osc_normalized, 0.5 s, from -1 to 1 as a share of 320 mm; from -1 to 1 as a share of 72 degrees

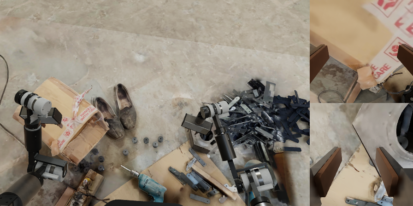R 587 -210 126, 6 5 -100, -29 -96 -7, 37. L 491 470 335, 2 -2 -100, 2 -100 2, 74. Camera 79 -25 1445, 45 2 -89, 7 -100 1

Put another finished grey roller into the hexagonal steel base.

[-0.047, 0.447, -0.078, 0.016, -0.196, 0.339, 0.01, 0.000, 0.000, 0.000, 0.000, 0.000, 0.000, -1.00]
